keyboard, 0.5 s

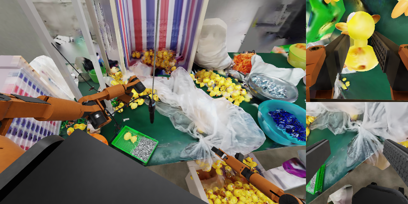R 324 691 287, -15 68 72, 77 53 -34, 72. L -234 838 702, -38 91 13, 87 40 -28, 32. Base. Head 29 48. Camera 865, 1 75 67, 100 -1 0

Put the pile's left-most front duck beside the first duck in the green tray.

L> d8 r41 s8 x32
